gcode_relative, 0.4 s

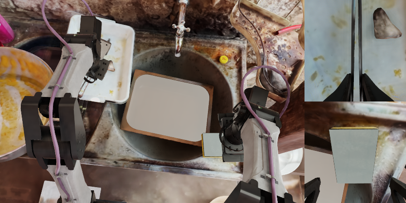R 246 -234 81, -1 0 -100, -99 -10 1, 89. L 439 220 83, 18 19 -96, -23 -95 -23, 14. Camera 76 -10 851, 34 2 -94, 10 -100 1

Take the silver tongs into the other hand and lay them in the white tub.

T1 G91 G1 X-0.3 Y0.0 Z-0.9 A0.0 B0.0 C0.0 S89.6
T2 G91 G1 X0.4 Y-0.3 Z0.5 A0.1 B0.1 C-0.4 S46.3
